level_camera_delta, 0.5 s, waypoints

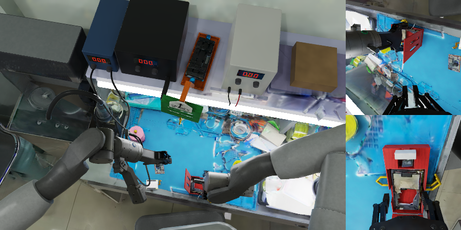R 115 1086 156, -7 99 11, -11 11 -99, 60. L -17 905 202, 62 79 1, -79 62 -3, 10. Camera 1163, 0 93 37, 100 0 0

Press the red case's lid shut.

R500500500500500500500 L526573462504520538501
